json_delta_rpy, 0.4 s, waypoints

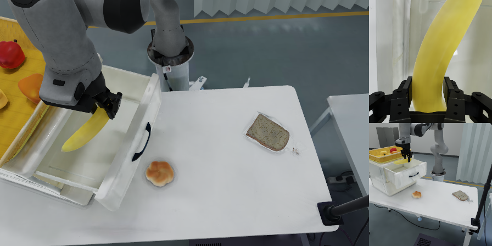R 577 -223 358, -2 -4 -100, -37 -93 4, 36. Camera 939 -54 862, -50 5 -87, 16 99 -3

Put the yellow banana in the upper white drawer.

{"arm": {"position": {"x": -24.0, "y": -18.9, "z": -118.9}, "rotation": {"roll": 1.6, "pitch": -1.2, "yaw": -4.0}, "grip": 0.00}}
